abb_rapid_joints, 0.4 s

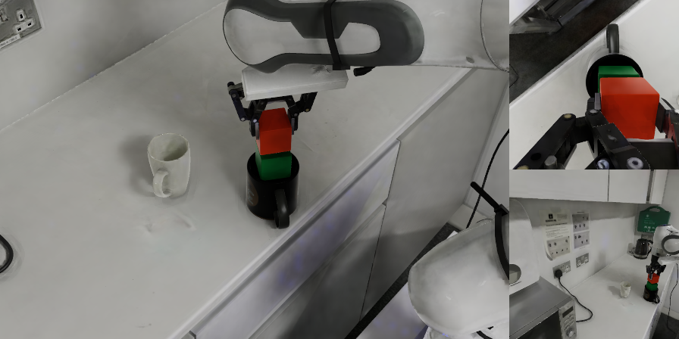R joints -17 -30 13 -144 7 113 28, 386 -16 177, -1 0 -100, 58 81 -1, 50. Camera -89 538 839, 47 -51 -72, -73 -68 0
MoveAbsJ [-16.9,-30.2,12.9,-143.5,7.2,113.2,27.6], vmax, fine, tool0;
g_MoveTo 50.3;

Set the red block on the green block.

MoveAbsJ [-16.7,-29.8,12.9,-145.3,7.4,115.5,27.5], vmax, fine, tool0;
g_MoveTo 10.0;
